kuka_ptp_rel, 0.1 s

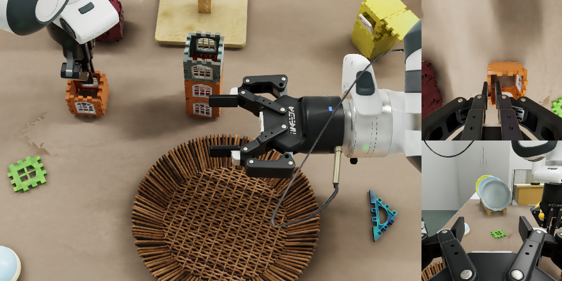R joints 3 6 14 -139 103 100 -147, 413 16 186, -5 100 0, 100 5 0, 72. L joints 4 19 -23 -111 10 126 70, 587 226 53, -1 0 -100, -100 5 1, 14. Camera -7 2 867, 50 2 -86, 4 -100 0

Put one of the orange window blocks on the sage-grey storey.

R: GRIP(72.5)
L: PTP_REL {A1 0.00, A2 0.00, A3 0.02, A4 -0.02, A5 -0.11, A6 0.05, A7 0.08}
L: GRIP(14.0)
